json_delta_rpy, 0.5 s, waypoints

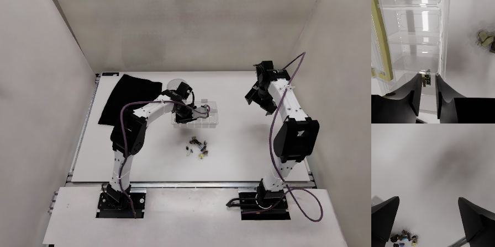R 388 -316 166, 29 -29 -91, -70 -71 1, 86. L 389 29 58, 16 -41 -90, -98 1 -19, 20. Camera -183 23 954, 52 1 -85, 0 -100 -1

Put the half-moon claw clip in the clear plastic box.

{"right": {"position": {"x": 0.4, "y": 0.0, "z": -0.5}, "rotation": {"roll": -0.3, "pitch": 0.2, "yaw": 0.2}}, "left": {"position": {"x": 12.0, "y": 4.0, "z": -6.0}, "rotation": {"roll": 0.3, "pitch": -1.8, "yaw": 0.7}, "grip": 0.16}}
